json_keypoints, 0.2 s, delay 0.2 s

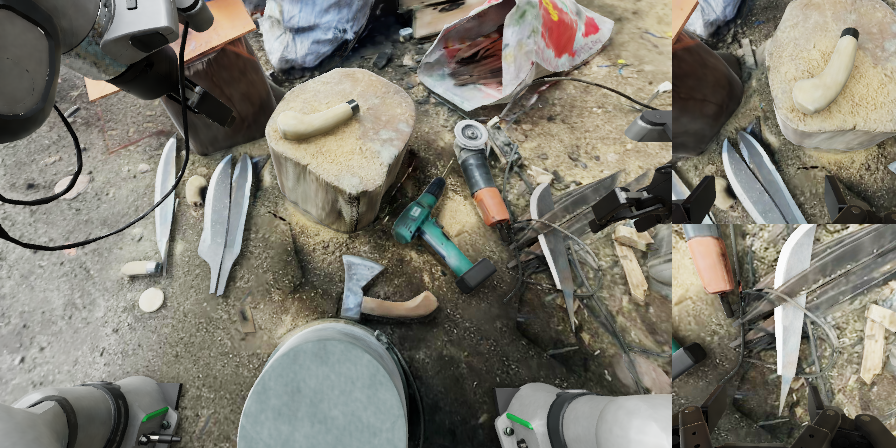R 306 -461 217, -3 0 -100, 1 -100 0, 72. L 447 203 325, 36 -22 -91, -56 -83 -2, 89. Camera 70 -1 711, 43 1 -90, 2 -100 0
{"right": {"points": [310.0, -460.7, 336.5, 306.1, -414.8, 216.5, 306.8, -506.7, 216.5]}, "left": {"points": [404.2, 229.5, 434.2, 417.0, 157.7, 324.3, 477.8, 248.6, 326.5]}}

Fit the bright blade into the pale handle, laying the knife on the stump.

{"right": {"points": [326.0, -471.6, 289.2, 304.9, -431.4, 170.0, 304.2, -517.9, 172.4]}, "left": {"points": [443.3, 171.2, 424.0, 443.7, 97.7, 314.5, 517.7, 178.3, 315.3]}}
